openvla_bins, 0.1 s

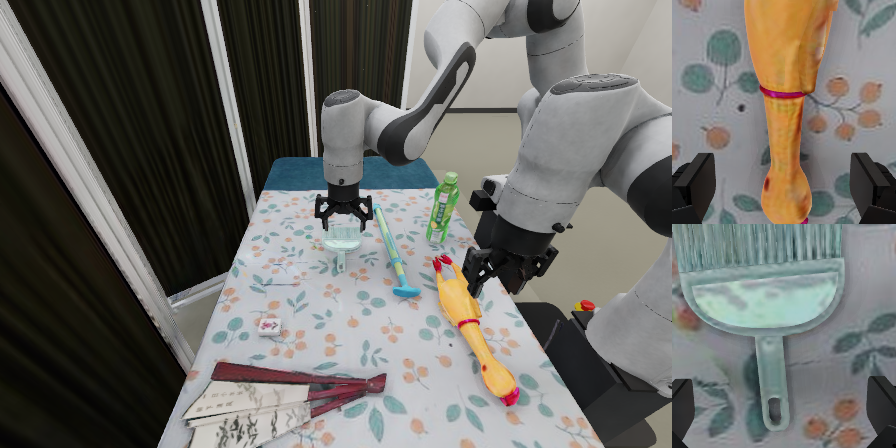R 21 12 749, 3 78 62, 100 4 -9, 85. L 279 113 497, 1 81 59, 99 -7 8, 66. Camera 550, 0 -81 -59

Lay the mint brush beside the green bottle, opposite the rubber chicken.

127 130 129 127 126 127 255 128 128 128 128 128 128 197
